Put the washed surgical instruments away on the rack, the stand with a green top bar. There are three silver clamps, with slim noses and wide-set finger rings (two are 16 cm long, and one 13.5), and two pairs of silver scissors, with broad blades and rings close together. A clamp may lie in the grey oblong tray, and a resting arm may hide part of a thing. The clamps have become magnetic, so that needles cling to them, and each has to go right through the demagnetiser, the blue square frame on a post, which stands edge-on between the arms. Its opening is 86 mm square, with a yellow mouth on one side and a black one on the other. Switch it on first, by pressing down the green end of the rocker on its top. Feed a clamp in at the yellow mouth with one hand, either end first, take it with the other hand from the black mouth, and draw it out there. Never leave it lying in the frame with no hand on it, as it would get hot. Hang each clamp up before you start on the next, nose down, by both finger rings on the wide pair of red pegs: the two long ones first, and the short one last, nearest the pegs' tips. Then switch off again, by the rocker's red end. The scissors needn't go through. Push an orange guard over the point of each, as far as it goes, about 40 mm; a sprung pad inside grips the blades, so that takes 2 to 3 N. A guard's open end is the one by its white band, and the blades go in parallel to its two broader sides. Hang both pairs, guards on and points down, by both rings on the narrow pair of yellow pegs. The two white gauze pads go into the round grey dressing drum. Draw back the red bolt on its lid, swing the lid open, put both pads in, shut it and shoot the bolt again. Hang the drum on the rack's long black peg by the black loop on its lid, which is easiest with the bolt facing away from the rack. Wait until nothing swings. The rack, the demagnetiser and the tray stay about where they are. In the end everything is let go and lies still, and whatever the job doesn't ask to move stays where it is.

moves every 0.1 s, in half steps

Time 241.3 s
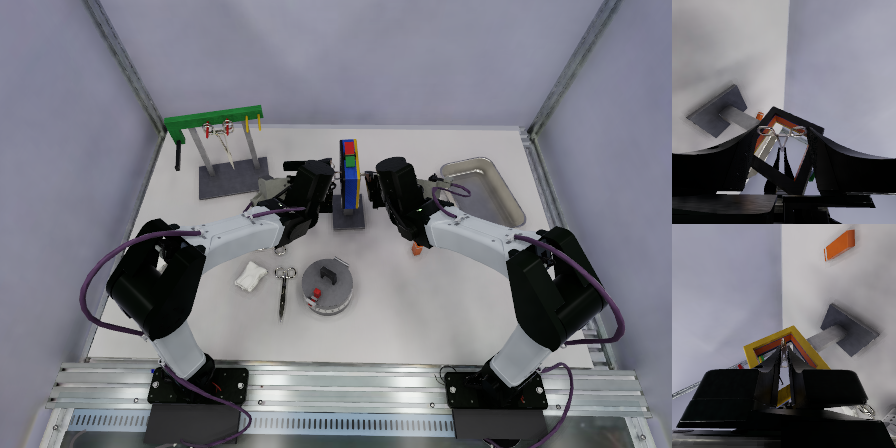C559 R525672392493548587502588452009 L498672393500547588498412547073

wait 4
R500500500500500500517
R500500500500500500517
R500500500500500500515
hold
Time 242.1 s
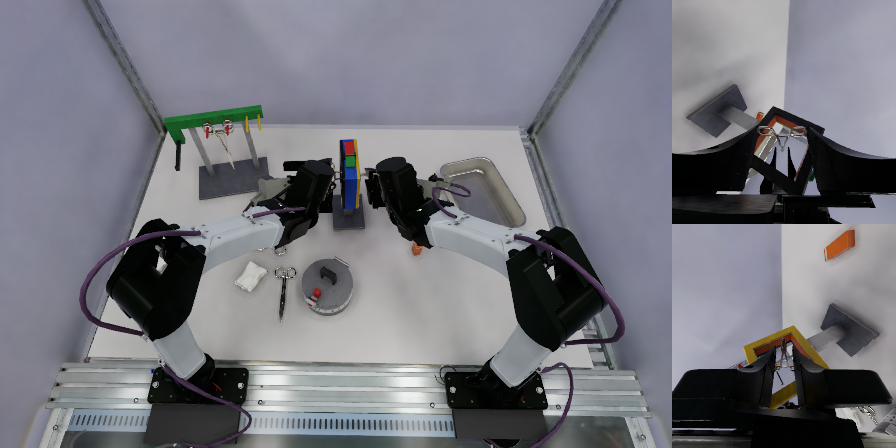C559 R525672392493548587502588452024 L498672393500547588498412547073

hold
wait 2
R521502483497498495500 L495492496502508499490
R542502468495496488500 L489484495504514495490
R549486451496482462500 L444492487502516499490
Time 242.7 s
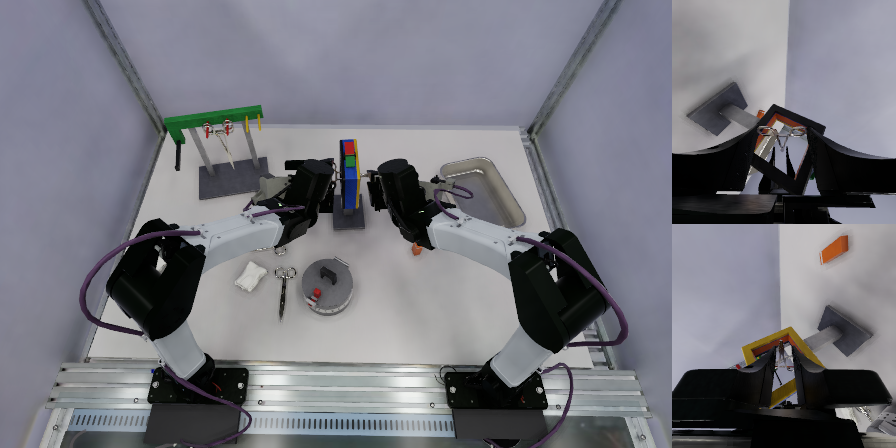C559 R527673391494549587504587451024 L499672392504548588500412548073

R547462442499468437500 L396498480502516501490
R523438453502456424490 L336500484504506516490
R506436462506452419490 L311492494507500529490
R491436479506450417489 L351482500510504553490
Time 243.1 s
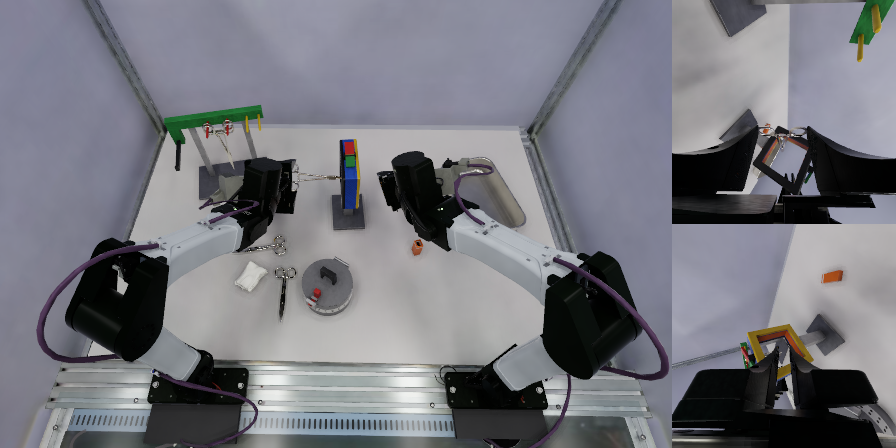C559 R532663386494548587536583457015 L473672392498548588506413548073

R485438486508448417500 L392482501511510572490
R478440488509448415495 L432474504512518584490
R475442493511448416500 L444468507515520589490
R471452500511448416490 L436452516519518590490
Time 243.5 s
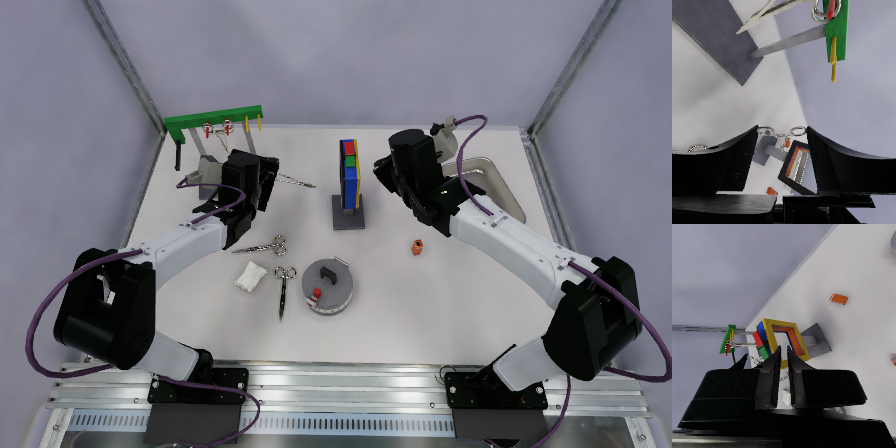C559 R528651386490544589570567475006 L463671393490543590541420543073

R469466508509448413493 L432436523525516590490
R464484517507450413500 L429426524527514590490
R461492522506450410500 L431422525529514591490
R453490529507450415500 L433420523529514591490
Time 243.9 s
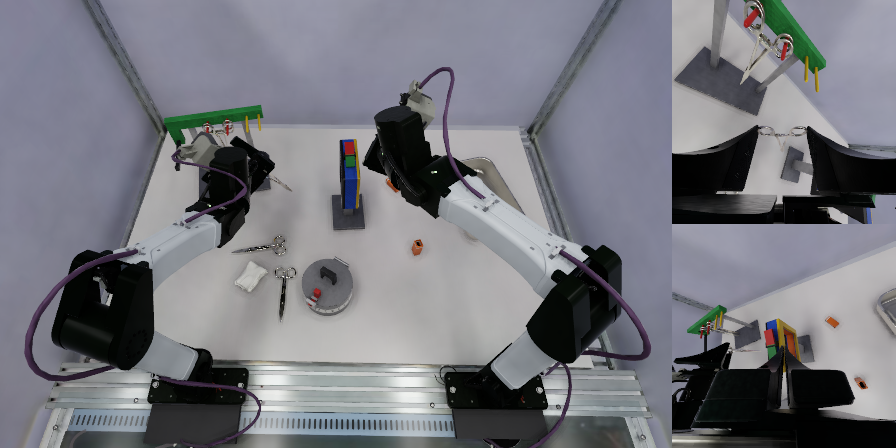C559 R523644390486543589592538496000 L454666397484530594574441532073

R447484535510450418500 L432422521529514591490
R441480542512458433500 L433430517527512590490
R437480547513462444500 L436440514525512590490
R447496535511472461500 L442462507518512578490
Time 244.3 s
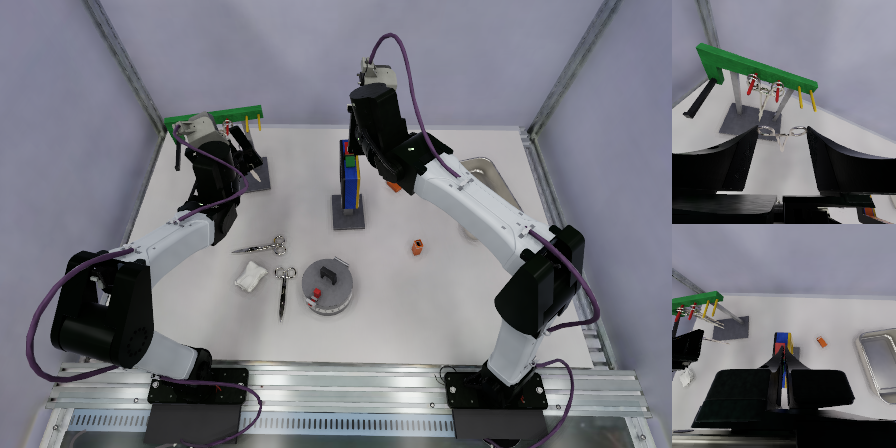C559 R514639398483541590598510514000 L444657401480513597594474522073

R460512524509480475500 L450484501510512569490
R478536506501486482500 L459500507505510551490
R484542500499490489500 L467512514501508535490
R484540498498490491500 L476516527500504521490
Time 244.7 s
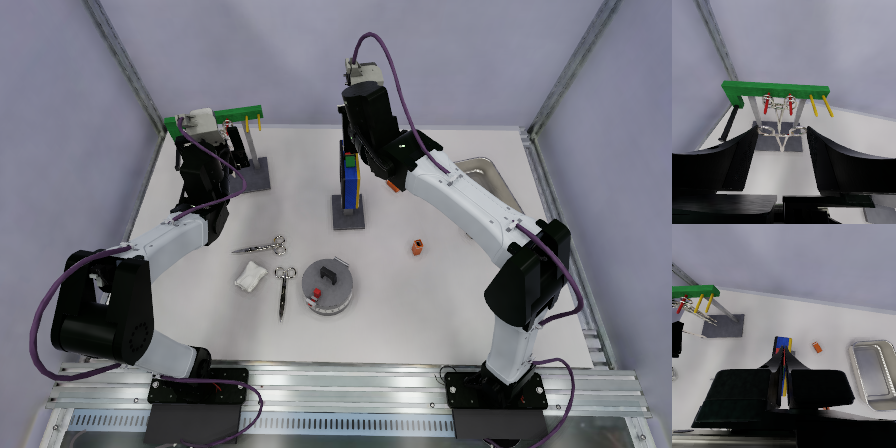C559 R513642399483542589598501519000 L436655403481506598598497519073

R482534497497492495500 L483518539499502512490
R482516499501492498500 L489504541503502505490
R479506500502492501500 L491480541510502503490
R479508500502492501500 L493474527511502499490
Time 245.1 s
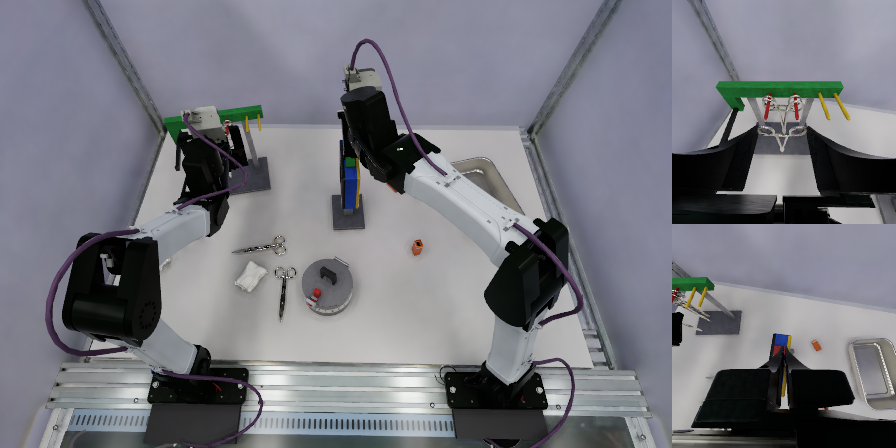C559 R513644399483543589598500519000 L434659408480509598598502519073

R482508499502492501500 L498476516511502499490
R484510500501494498500 L502484509509502498490
R486510498 L502486507509502498490
R492506500 L502486507509502498490
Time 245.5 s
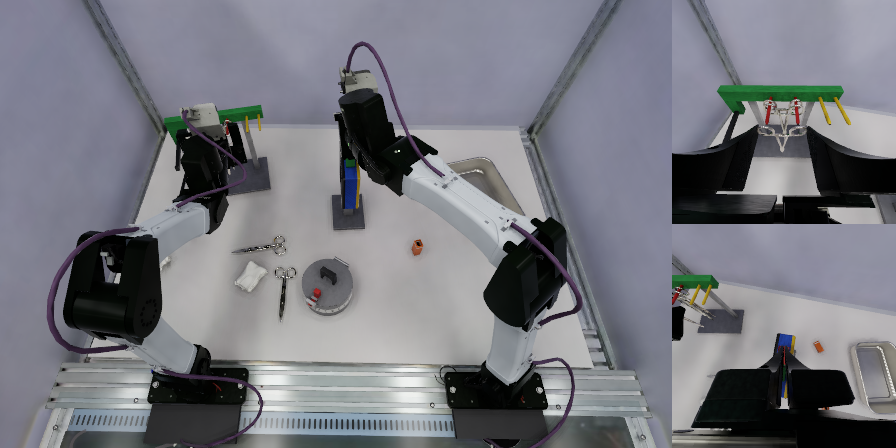C559 R511645399480542588598499522000 L434658409480508598598502519073

R496504501 L502486507509502498490
L501488504507502498490
R501496502 L501490502
R501496502 L499494502
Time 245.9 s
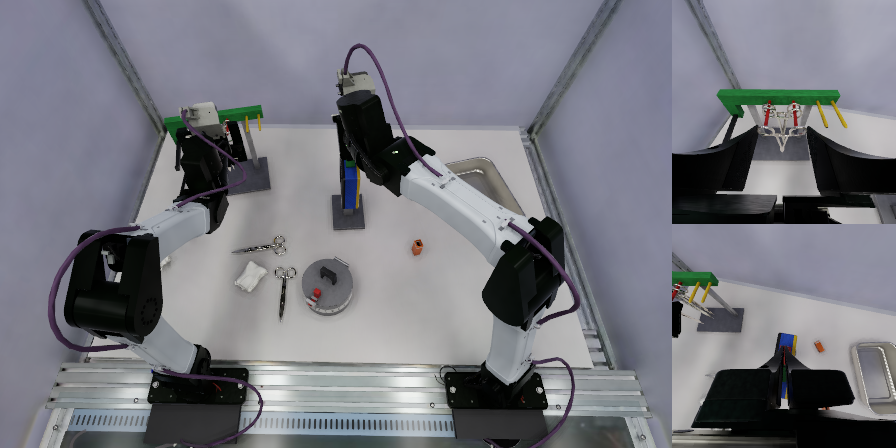C559 R511645399480543588597499522000 L434657410481505598598501519073

R501494502
R501494502
R501494502
R501494502
R502492501
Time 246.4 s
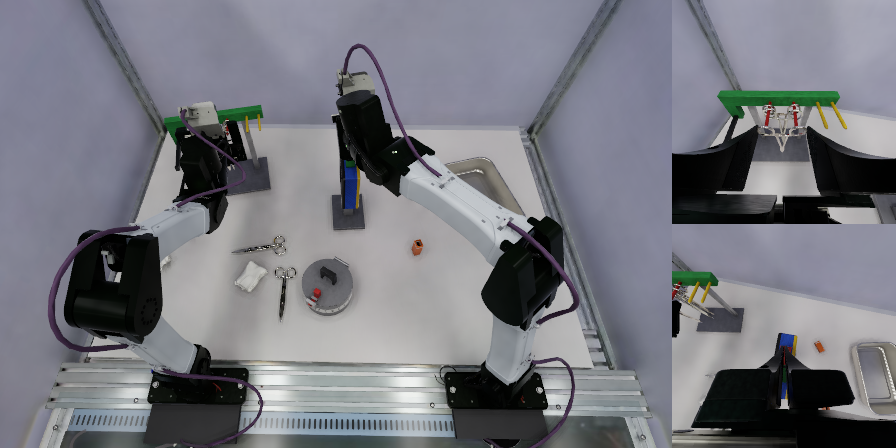C559 R510646399480543588597499522000 L434656410481505598598501518073

R502494501
R504496501
R502498501
R504498499
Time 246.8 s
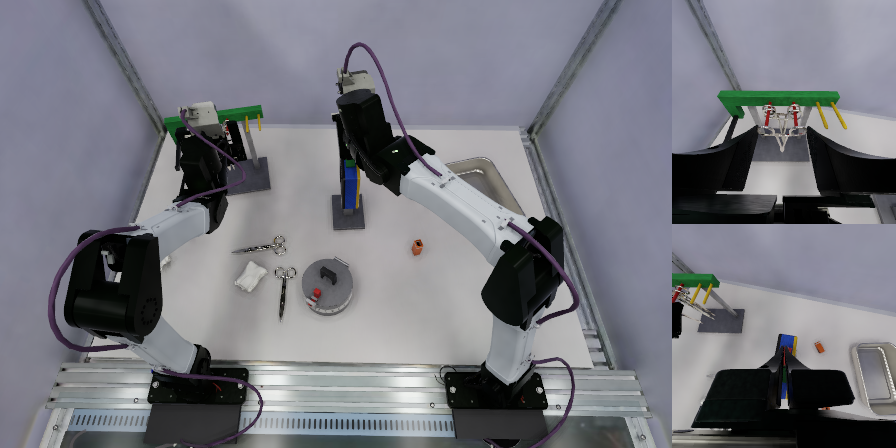C559 R510645399480542588597499522000 L434656410481504598598501518073

R502500499
hold
L495500519
L489498539502500501490
L489504541
L492518529
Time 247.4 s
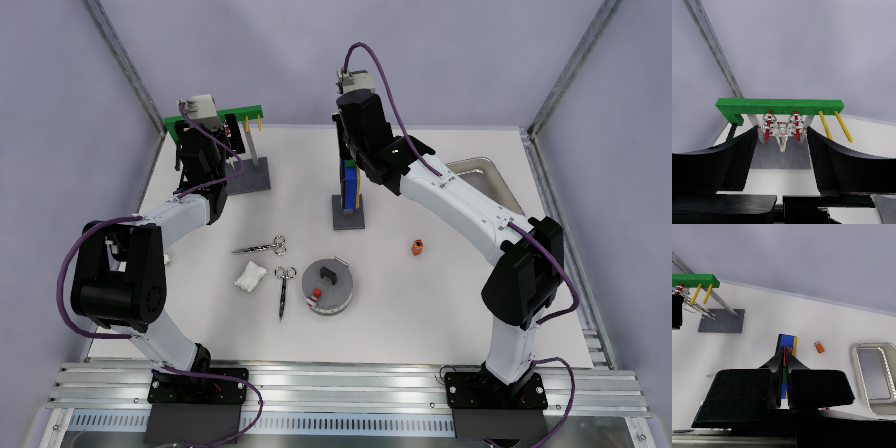C559 R510645399480542588597499522000 L432656415481504598598501519073

L498520514
L501514511500500500490
L502504509
L501502504
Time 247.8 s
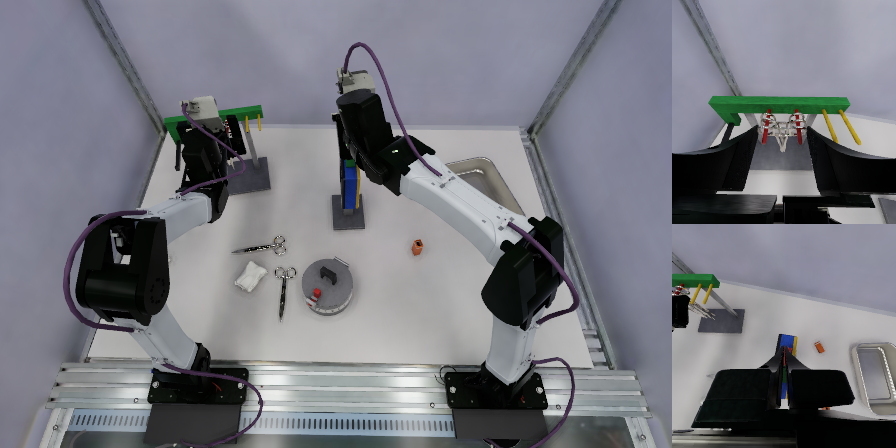C559 R510645399480542588597499522000 L432659416481505598598501519073

hold
hold
hold
L502502501502500501514
L500502500502500501509
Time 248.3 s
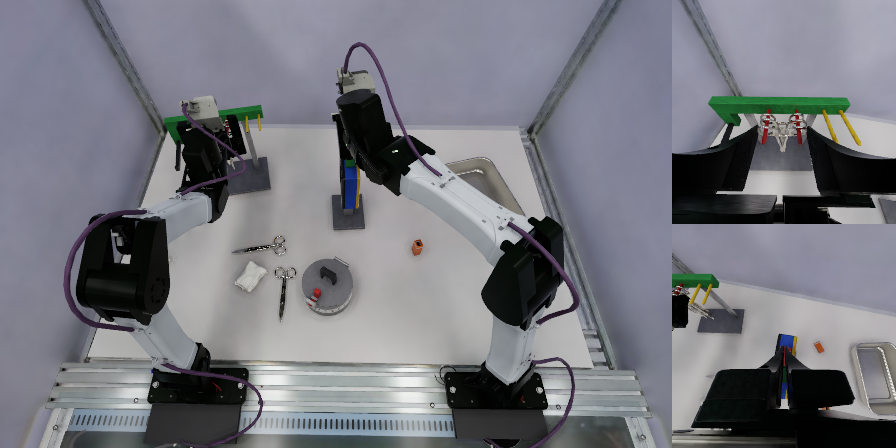C559 R510645399480542588597499522000 L432658416481505598598501519077

L500502500502500501509
hold
L501506498
L501508498
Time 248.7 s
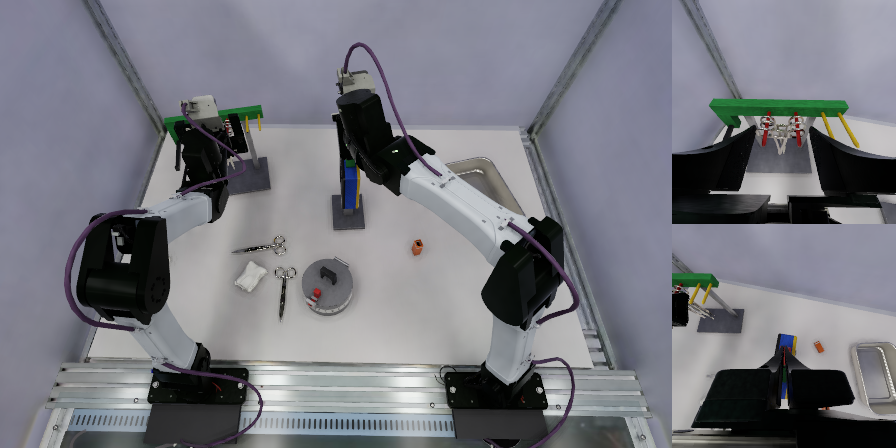C559 R511645399480542588598499522000 L432658417481503598598500519082

L501506482
L499502465498498499500
R499500504503500503500 L504504447
R496500505507500506500 L507500436
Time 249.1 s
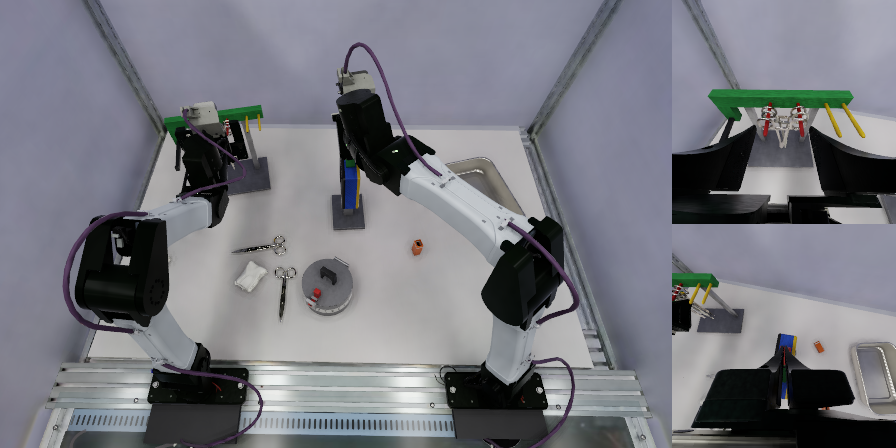C559 R511645399480543588597499522000 L432661413481506598598501519082

R496510505505500505500 L510484442
R497516503505500505500 L513478452504500499500
R499514502505500505500 L511480468
R501520496501500502500 L504488476
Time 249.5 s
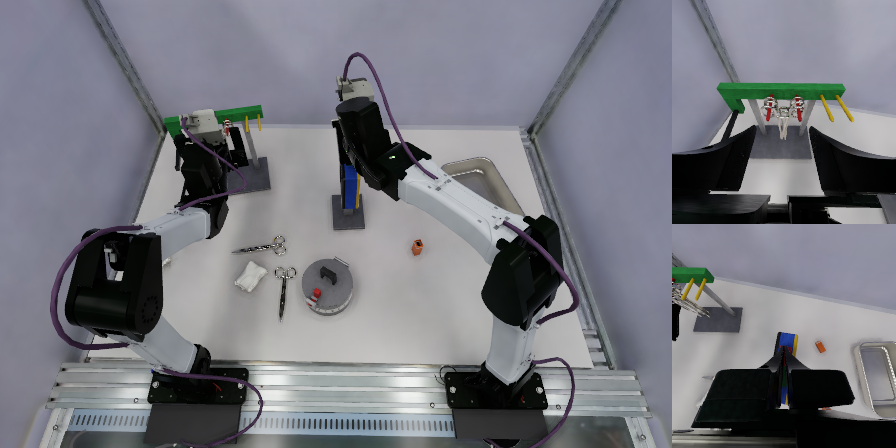C559 R510649400481542589598499522000 L433660408481505598598501519082

R503512497 L503492482
R502504494 L502496484
R504504495 L502496484
R502504494 L502494484
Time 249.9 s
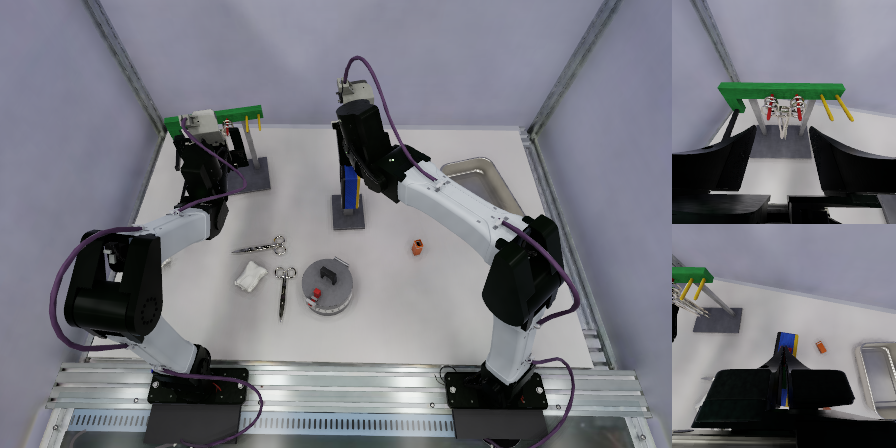C559 R510650400481542589598499522000 L433660408481505598598501519082

R504504495 L504494486
R504504495 L503494490
R504504495 L501500496
R502504494 L501506498
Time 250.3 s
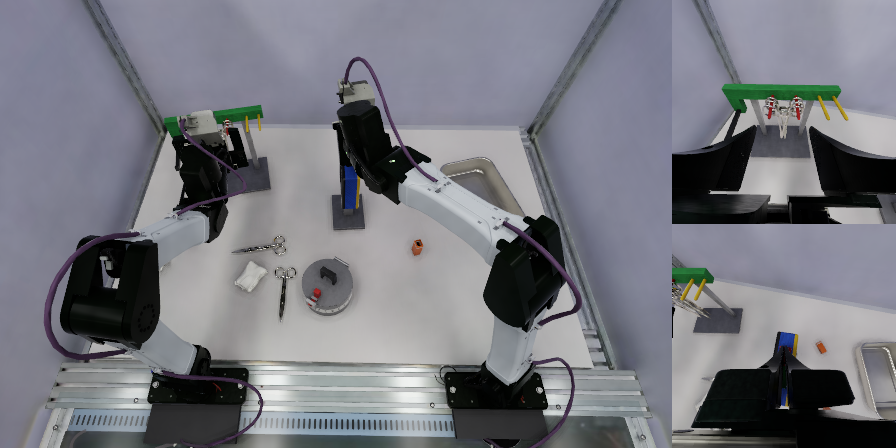C559 R511650399480541589598499522000 L434658406480503598598500520082

R501504496 L500508500
R501504496 L500508500
R501506496 L500508500
R499504496 L500508500
R499504498 L500506500
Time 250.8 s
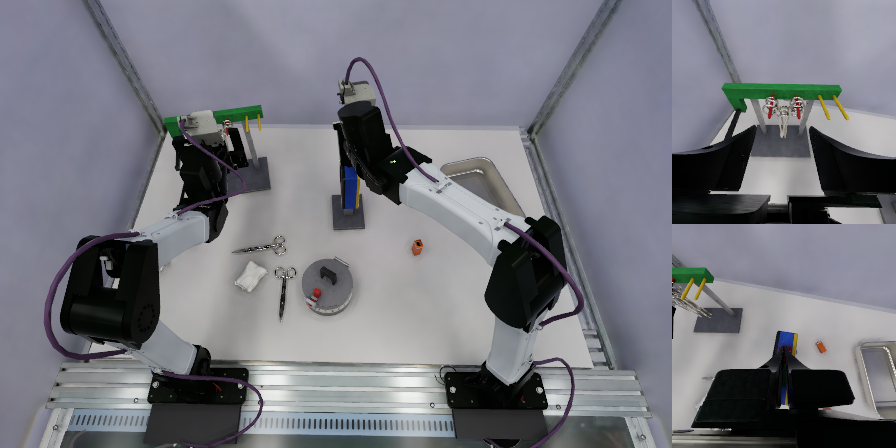C559 R511650399480541589598500522000 L434658406480504598598500520082

R499506498 L500506500
R501504498 L500504500
R499504498
R499504498
R499504498
R500504500
R503482497496500499500 L502540476477500500495
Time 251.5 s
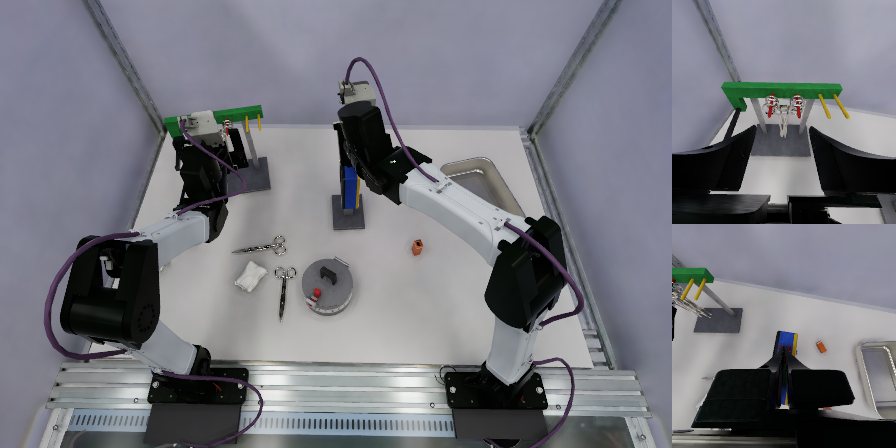C559 R511650399480541589598500522000 L434659406480505598598501520082

R504458493493500496500 L505576452455498498495
R511466497487480494514 L519606400428500497491
R515478506486460496509 L534612360410502496494
R549514534485454496523 L545598336406502495486
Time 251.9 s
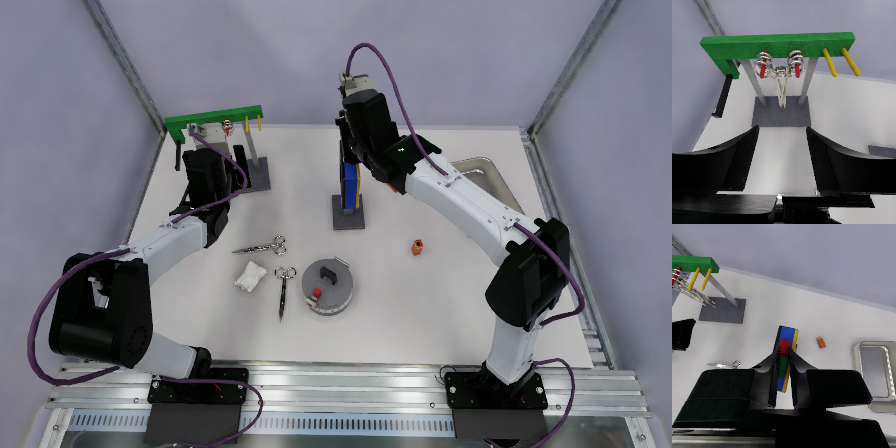C559 R511647397475548584596500528012 L437669396482528594598504518073

R587534555483456493513 L547590328406502495490
R605550564486460492528 L551580336408502494488
R607574563483460487517 L554562347415502493495
R589602562481460485528 L560542357420502490491
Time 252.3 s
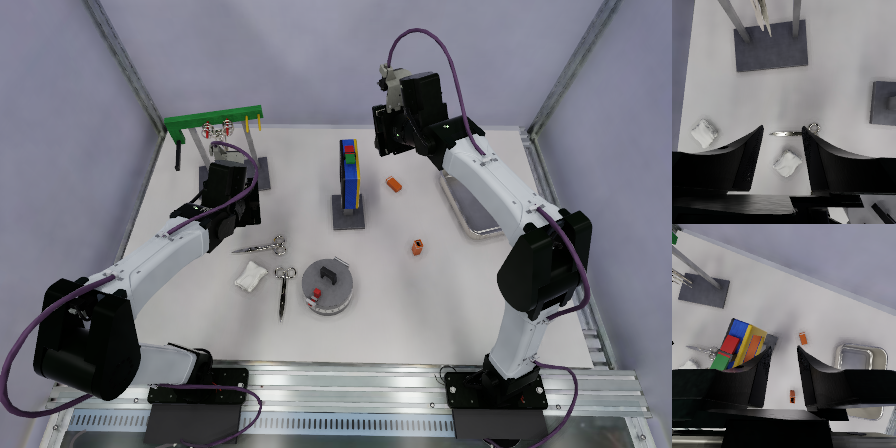C559 R533656405466561572591502541042 L447682371488569571599507510058

R576630562478460482517 L565532360423504487495
R555640563482462481512 L570530366423504485491
R543632562488464482500 L573538369423504485495
R515618550493468488500 L577546378423506485500
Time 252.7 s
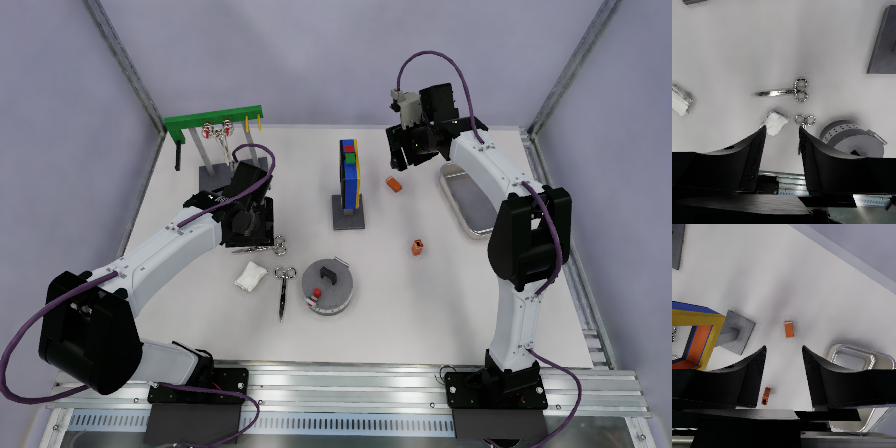C559 R545680411464575555585502552056 L458686353496589545600503504049

R493610542496472491500 L579544385427506486500
R483580539504478495500 L570540405439506489500
R481556540511484499500 L559540421450506494500
R485534539515488500500 L540538451466504497500
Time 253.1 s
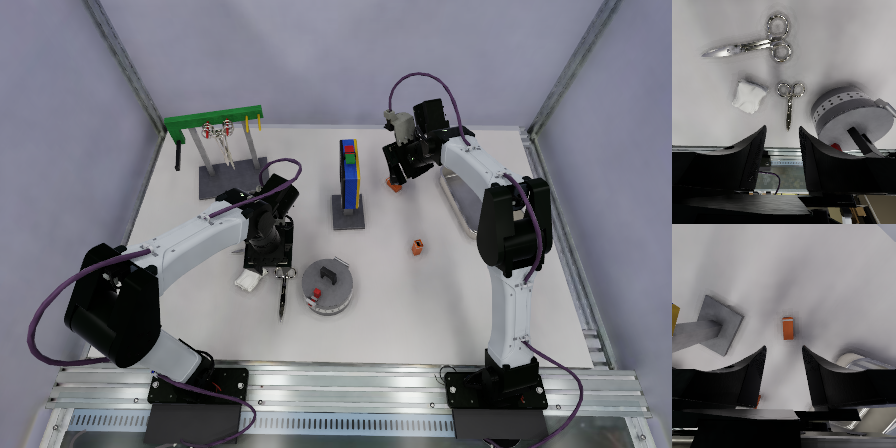C559 R545695411463581546581504558056 L468694339501598518600500499049

R488524536516490500500 L529536479480502497500
R489520532514492502500 L513530489488500499500
R491522526512492501500 L505526491491500502500
R490516528512494501500 L501522488491500502500
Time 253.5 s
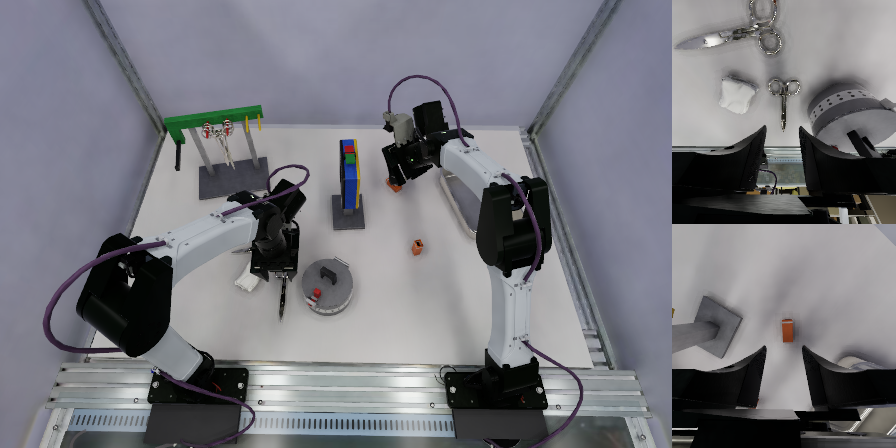C559 R545696412463580547581503559056 L470698338502599513600499499049

R490514530512494501500 L497518487491500504500
R492512531512494501500 L497514489493500502500
R492512531512494501500 L499512489493500502500
R492510529512494501500 L499510489493500502500
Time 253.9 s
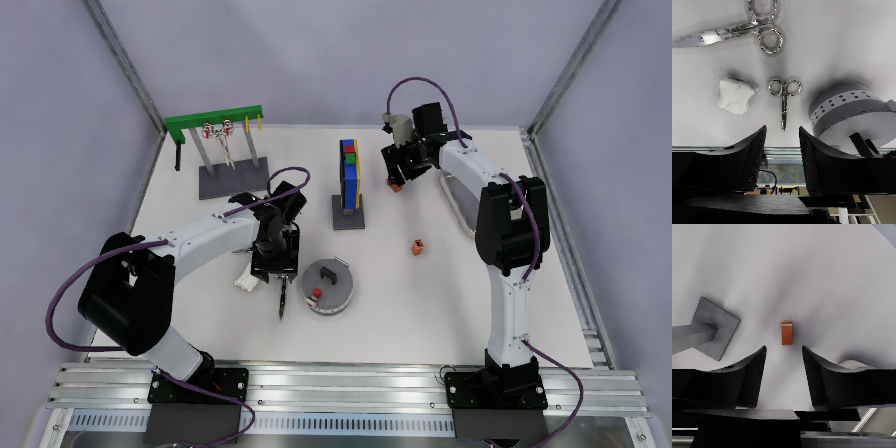C559 R544698413462580547580503560056 L470699337501599512600499499049

R492502523510496501500 L498508491493500502500
R495494517508498500500 L498508491493502502500
R497488512506498502500 L498506491
R500490506 L498502493
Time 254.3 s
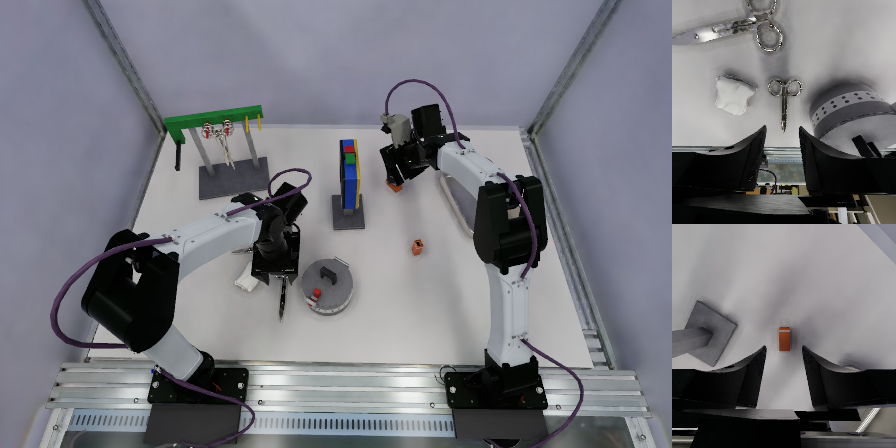C559 R544698415461578549579501561056 L470700337501599510600499499049

R499492502 L497500495
R498494501 L497498495
R498494499 L497498497
R500494500
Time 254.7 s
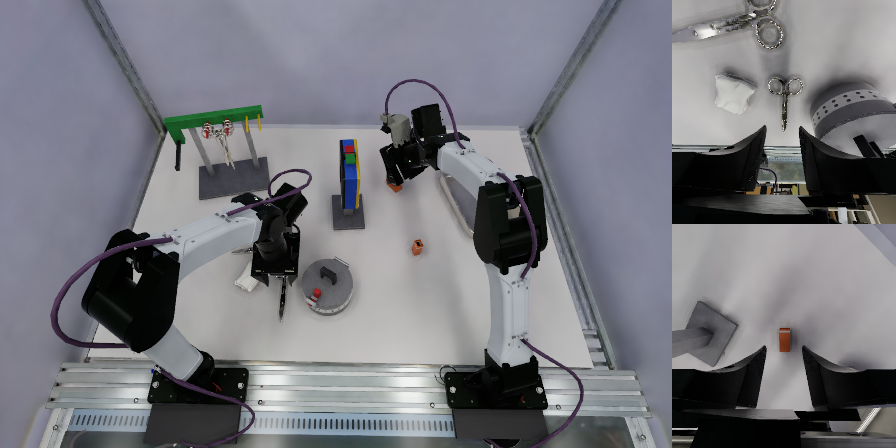C559 R543698415461578549579501562056 L470700336500600509600500499049

R500494500
R500494500
R500496500
hold
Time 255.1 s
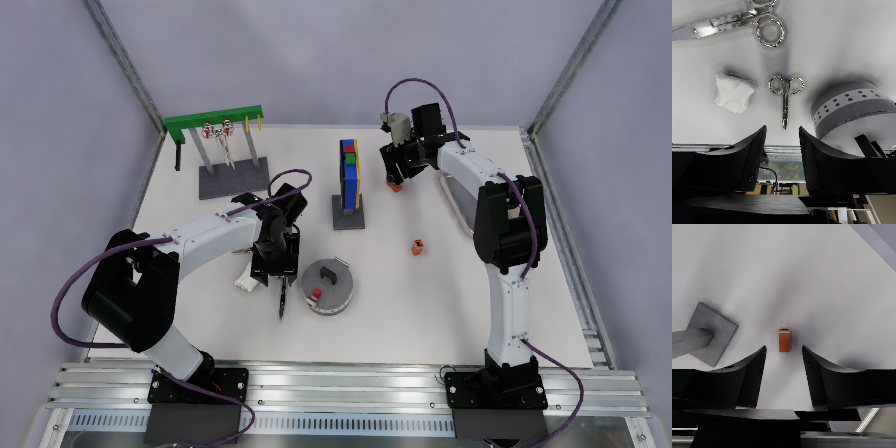C559 R543698415461577550579500562056 L470700336500600509600500499049

hold
hold
R498510506502500501494 L510516515507498496489
R496520514508500502494 L519534528512498493489
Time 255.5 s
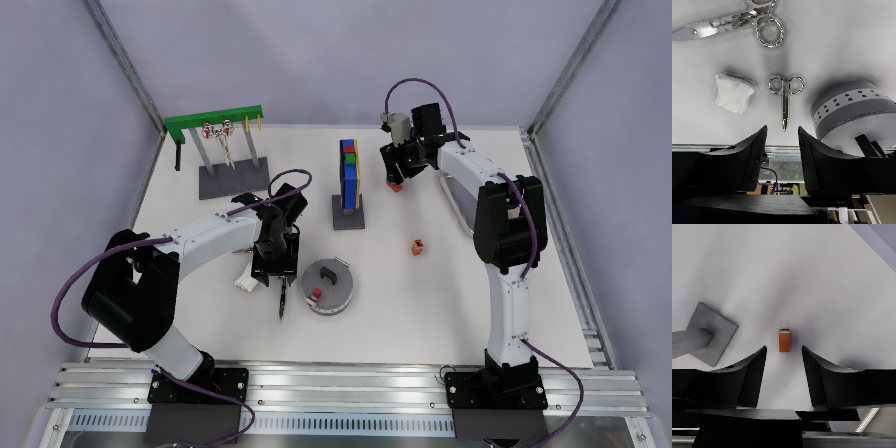C559 R543697416460577550579500562053 L470700336500600510600500499043

R498536508504500501494 L518550524508498494490
R499554502 L511560511502498499500
R502564492 L508552502
R503564488494500498500 L506538502
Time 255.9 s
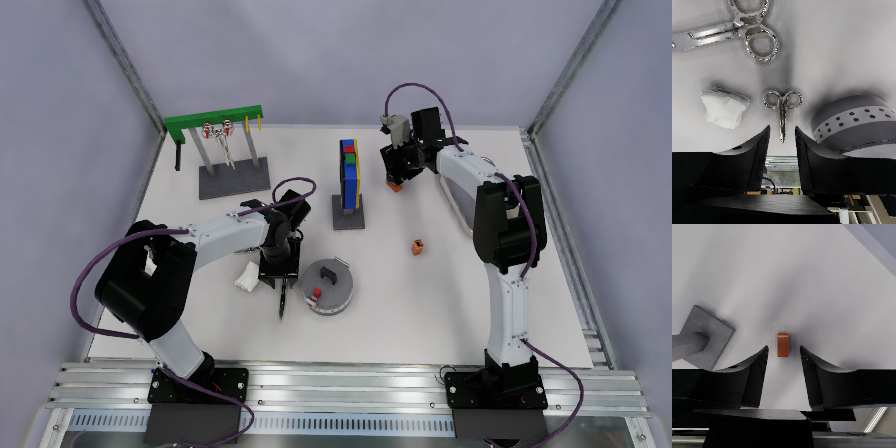C559 R543700417460575552579499562050 L471707337500600509600500498037

R502554492 L505528504
R502544494 L505526505
R502544492496500499500 L502528501502498499500
R504550486494500498500 L499530496499498502500
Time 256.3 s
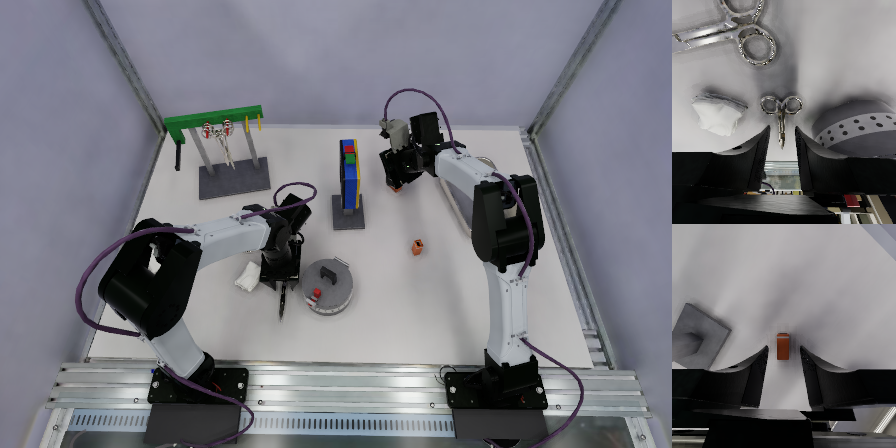C559 R543704417460576552579499562050 L471711337501600510600500498037

R504546486492500498500 L499522496
R504542486494500498500 L501516498
R503534488 L501512498
R503530490 L501512498
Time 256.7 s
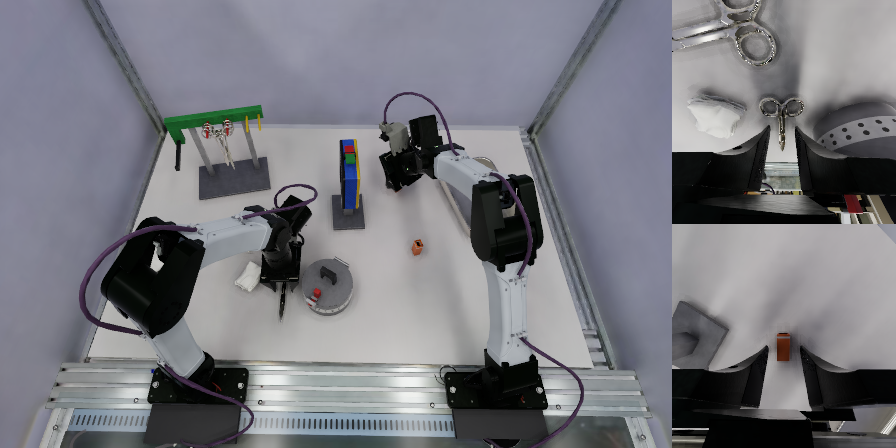C559 R543706416460576551579500562050 L471711337500600509600500498037

R503528490 L501512498
R503526490 L501512498
R503526490496500499460 L501512498500498500464
R502520494496500499460 L501512498500498500464
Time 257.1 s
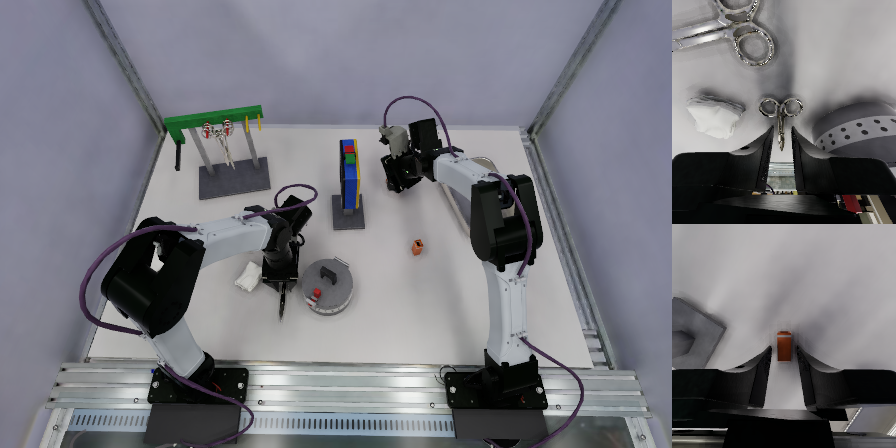C559 R543708415460577550579500562030 L472711337501600509600499498018

R501510498498500499462 L498512499502498501475
R501506498498500499481 L494512498501498502490
R501506498498500499481 L494512498501498502490
R501504498498500499481 L494512498501498502490
R501504498 L496512499
R501504498 L496512499
R501504498 L496512499
R501504498 L496512499
R501504498 L496512499
R501504498 L494512498
R501504498 L494512498
R502504499 L494512498
R501504498 L496512499
R501504498 L496512499
R501504498 L496512499
R501504496 L494512498
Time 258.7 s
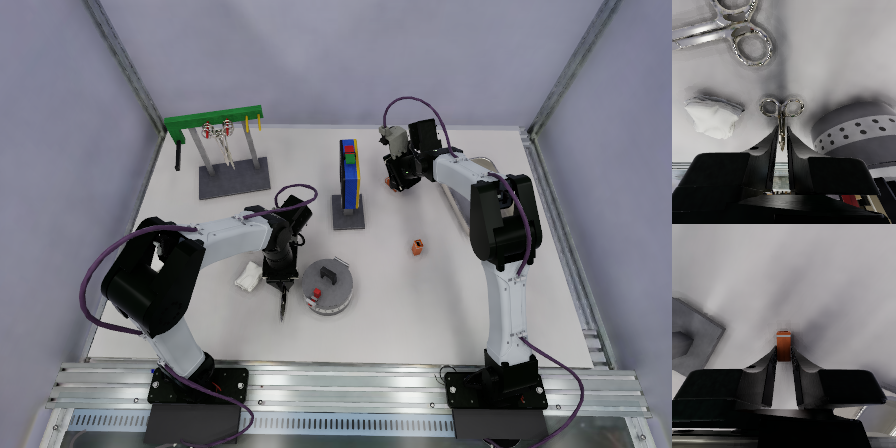C559 R543708416460577550579500562021 L472711337501600509600499498011

R503504497 L494512498
R504486486492500498490 L484490481494498507490
R506466477488500497490 L475470464487498511490
R485430448481498516490 L497426481493496494490
R464394426478494535490 L526384505503492474490
R454372390471494554490 L557354549526486443490
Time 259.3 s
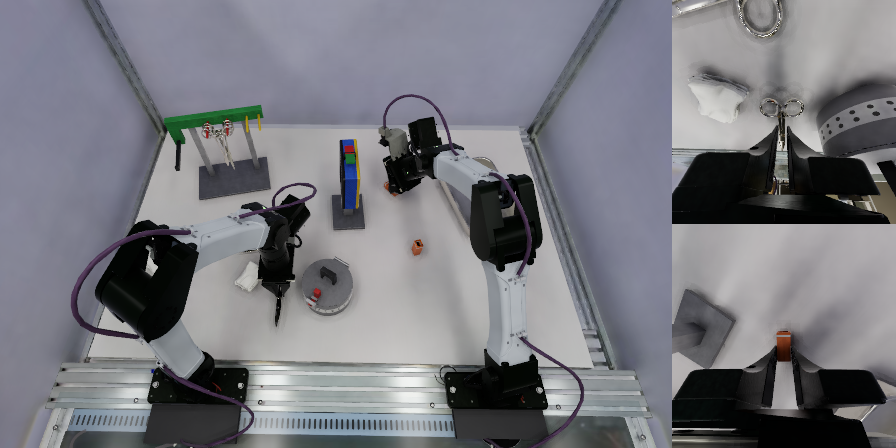C559 R542708411458580543578507562021 L470708333499600503600501498011

R451352362467496566490 L577342583541478420490
R455338353465502573490 L564356584543470412490
R458336358467504576490 L557368586541468412490
R455344363464504579490 L551376585543470410490
